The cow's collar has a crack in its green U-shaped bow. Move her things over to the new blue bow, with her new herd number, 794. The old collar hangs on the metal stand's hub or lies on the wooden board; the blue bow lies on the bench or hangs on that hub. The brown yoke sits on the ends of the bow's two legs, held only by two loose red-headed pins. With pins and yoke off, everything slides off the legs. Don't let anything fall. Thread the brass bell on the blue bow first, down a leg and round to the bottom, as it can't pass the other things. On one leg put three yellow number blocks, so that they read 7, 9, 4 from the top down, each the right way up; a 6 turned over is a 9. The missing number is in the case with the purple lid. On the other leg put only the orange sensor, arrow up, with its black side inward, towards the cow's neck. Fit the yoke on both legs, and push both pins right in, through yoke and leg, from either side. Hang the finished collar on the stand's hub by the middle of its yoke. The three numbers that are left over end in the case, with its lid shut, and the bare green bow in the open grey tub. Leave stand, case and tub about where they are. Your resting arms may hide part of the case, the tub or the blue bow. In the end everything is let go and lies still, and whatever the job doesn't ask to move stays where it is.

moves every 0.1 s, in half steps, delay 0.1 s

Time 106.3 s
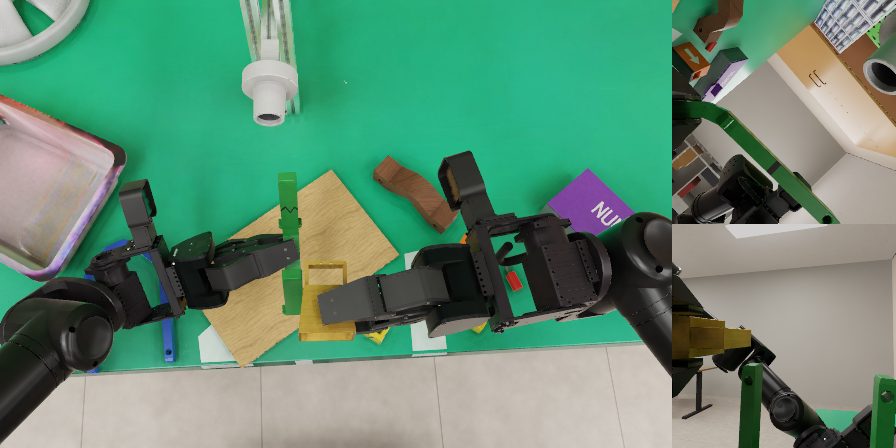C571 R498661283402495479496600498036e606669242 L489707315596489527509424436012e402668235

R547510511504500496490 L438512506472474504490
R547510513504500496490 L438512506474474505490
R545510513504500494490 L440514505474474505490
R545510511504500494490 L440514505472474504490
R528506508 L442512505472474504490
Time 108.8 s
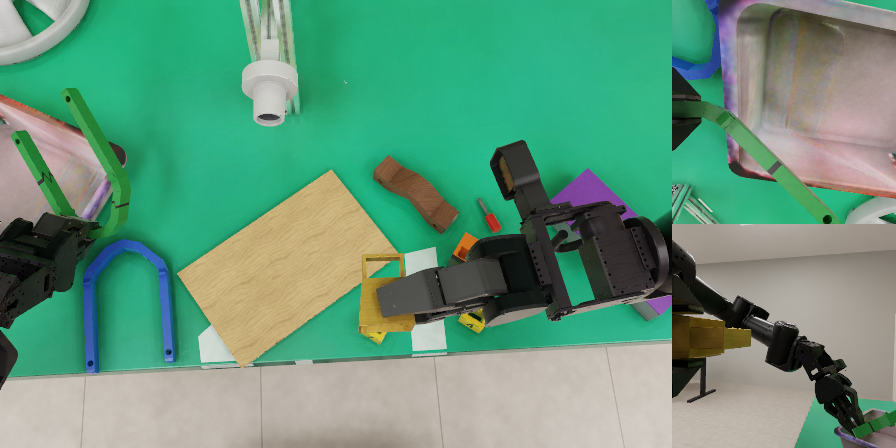C571 R512664286402501478500600502036e614659243 L418720326512581557519442579012e380649216

L457492518476474503490e522528529
L455494517476472503490
L451496515476472505490
L455494517476472505490
L453500515474472505490
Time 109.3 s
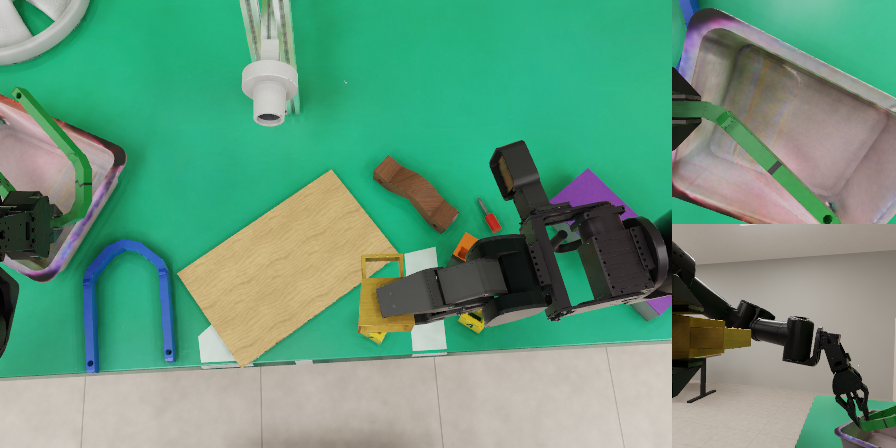C571 R512663286402500478500600502036e614659243 L406720328497593536499464593012e386654225

Re506486504 L455512515476472505490
Re506486504 L453526515476472505490
L467548510482480503490
L481558509490488503490
L490558503492494502490
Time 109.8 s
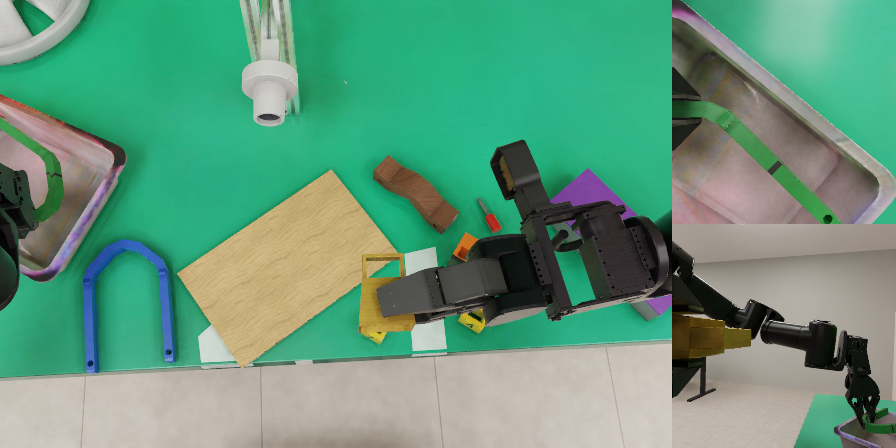C571 R512664286402501478500600502036e615658243 L395727330488598515480483596012e395656237

L496534502
L498526502
L500528502
L502532498
Re506488504 L502528496
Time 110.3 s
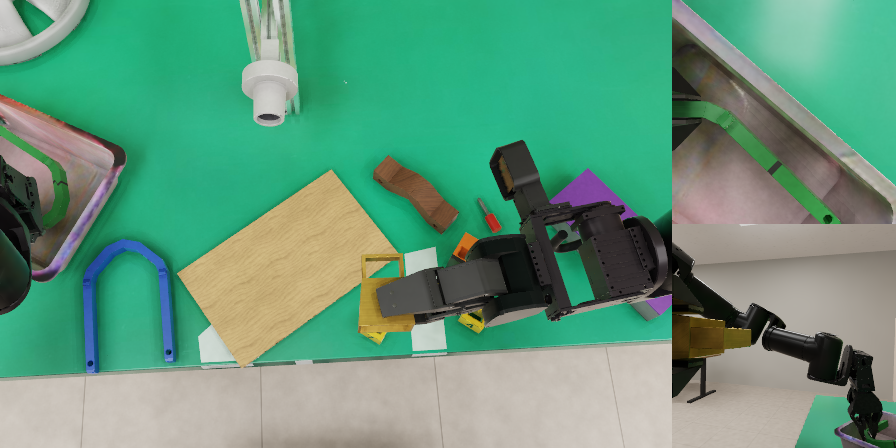C571 R512663286402500478500600502036e615657243 L394736331487598513478485596012e399659241

Re506486504 L502524498
L502520498
L502518498
L502518498
L502518498
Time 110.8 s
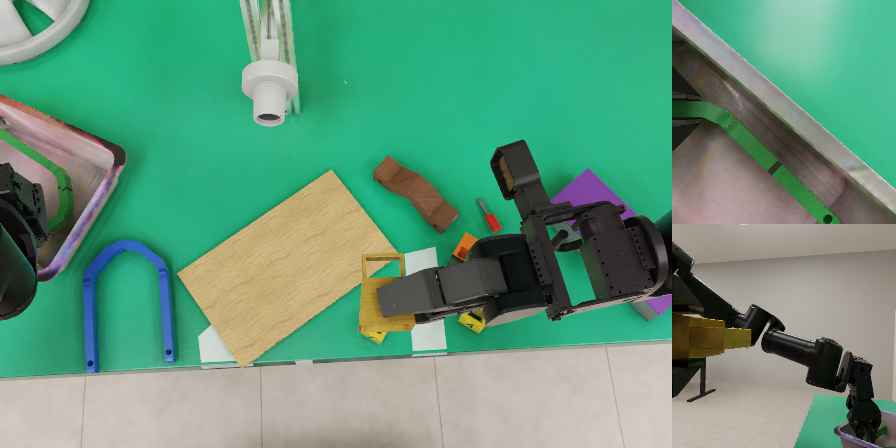C571 R512663286402501478500600502036e616656244 L394741331487598512478485596012e401660241

L502514496
L502508498
L502504498
hold
hold
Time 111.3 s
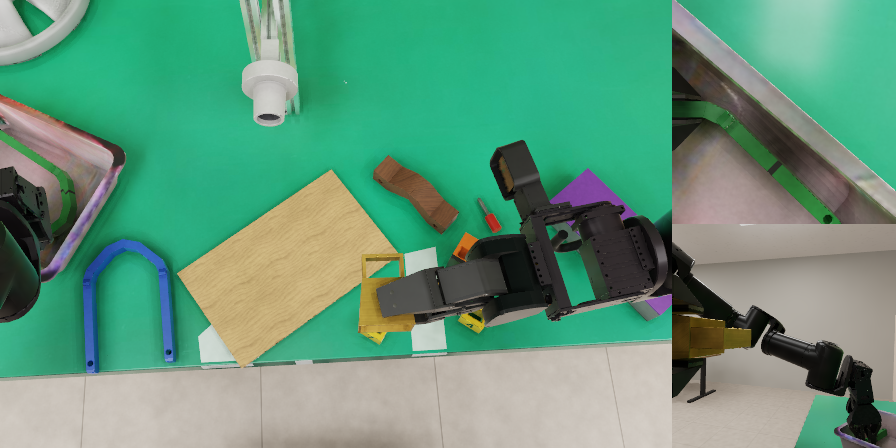C571 R512663286402500478500600502036e616656244 L394743330487598512478485596012e402661241

hold
hold
hold
L500500500500500500514
L500500500500500500513
L500500500500500500510
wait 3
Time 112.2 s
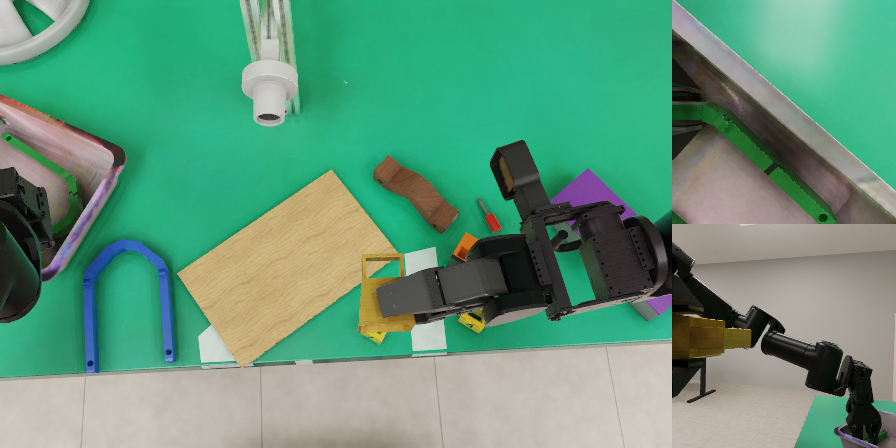C571 R512663286402500478500600502036e616656244 L395743330487598512478485596023e401660241

hold
L500454500
L500408500
L508394504502514500500
L520406503500526500500
L528436498496534500507
L530458498496538502507
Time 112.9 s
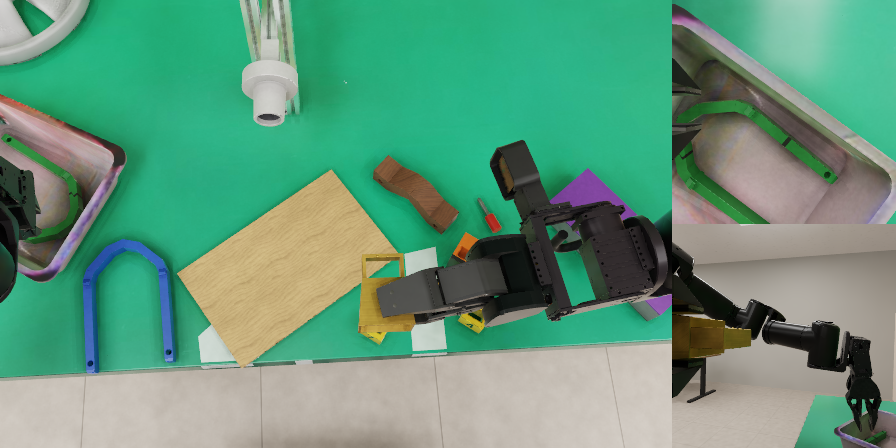C571 R512663286402500478500600502036e616656244 L398724329489599511490487599023e395655239

L532476494496538502505
L535482492496536500500
L537490492496536500500
L539496492496538500500e494478506
L543502490494538500500e495478510
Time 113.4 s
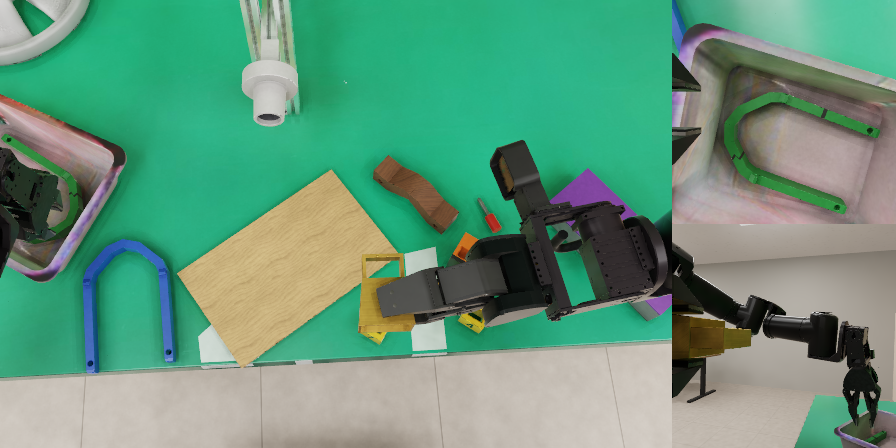C571 R512663286402500478500600502036e616656244 L408720328493599511523491597029e392651238

L541502490496538502500
L544506493496538500500
L549512491494538500500
L549516491496536500500
L549518491496536500500
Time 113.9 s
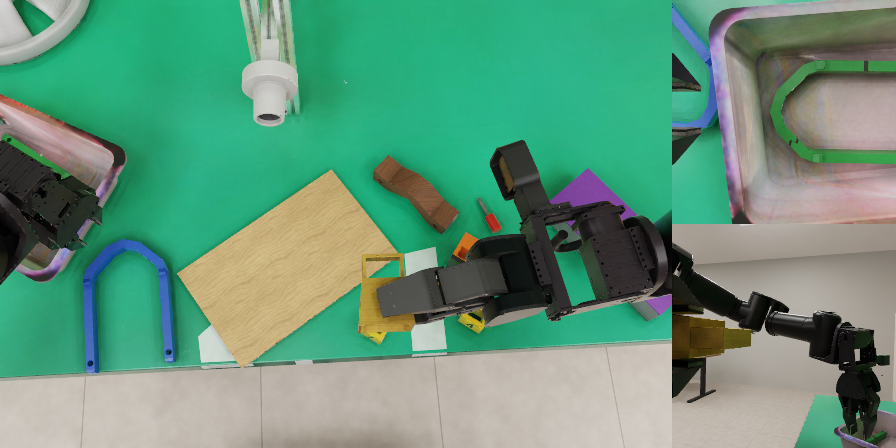C571 R512663286402500478500600502036e616656244 L419722325497600508555495583029e393648241

L545518491496534500500
L540514494496530500500e515490523
L530510496496524502500e513486521
L514504499498512502500
L514502501500510500500
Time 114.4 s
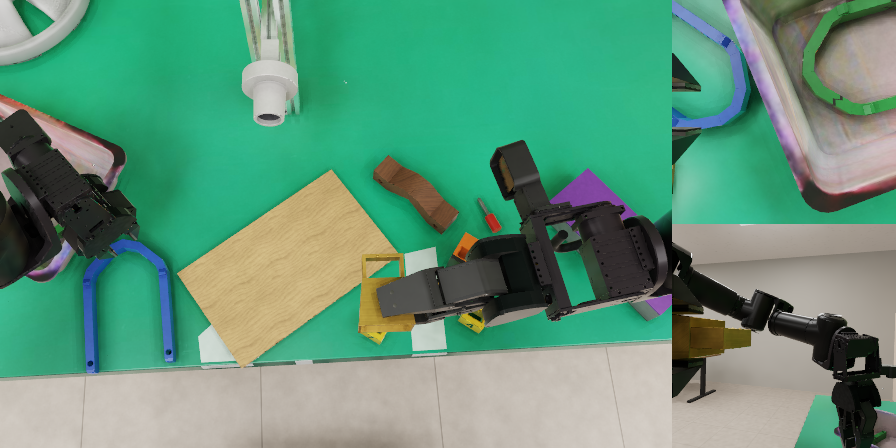C571 R512663286402500478500600502036e616656244 L429725323499600505574498567029e396648245

L514506497500512500500
L516506497498512500500
L512506499498510500500
L512504501500510500500
L514504499500510502500e505486512
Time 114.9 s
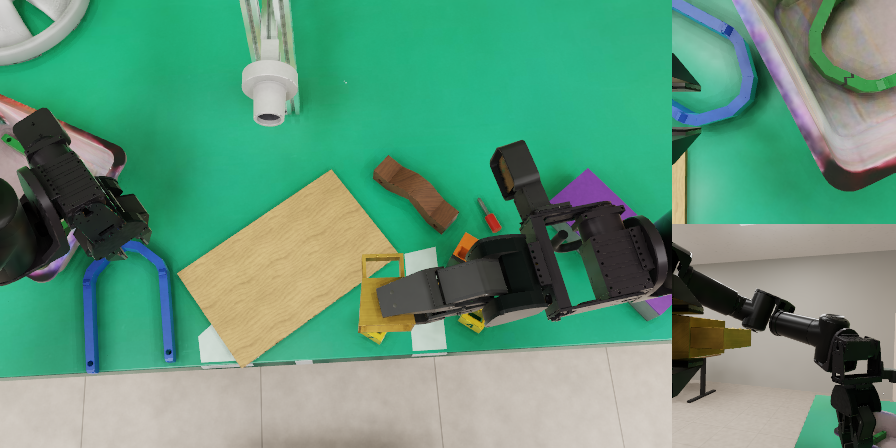C571 R512663286402500478500600502036e616656244 L433727322500600504580498560029e398647247

L512504497498510502500e505484512
L506500500500536502500
L502498502500560502500
L496496506500566504500
L496496508500568504500
